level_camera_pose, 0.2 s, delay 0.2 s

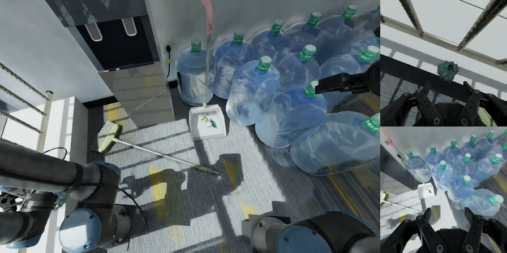R 364 339 281, 3 87 49, 100 0 -5, 88. L -701 793 59, -31 94 -13, -59 -9 80, 88. Camera 1065, -4 88 47, 100 5 0
R591585320503587549600500495088 L325698265469594487441491580088

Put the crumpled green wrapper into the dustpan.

L324698263468594488440490580088
